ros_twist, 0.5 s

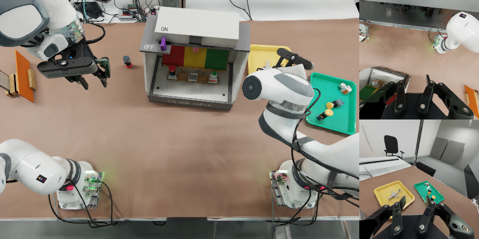R 345 -440 358, 44 -73 -52, -74 -62 25, 61. L 236 289 492, -18 -2 -98, -15 99 0, 52. Camera -88 16 1042, 35 1 -94, 0 -100 -1

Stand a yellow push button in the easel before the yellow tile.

right_twist: {linear: {x: 0.007, y: -0.146, z: -0.027}, angular: {x: 0.23, y: 0.04, z: -0.28}}
right_gripper: {position: 0.061}
left_twist: {linear: {x: 0.000, y: 0.000, z: 0.000}, angular: {x: 0.00, y: 0.00, z: 0.00}}
left_gripper: {position: 0.052}
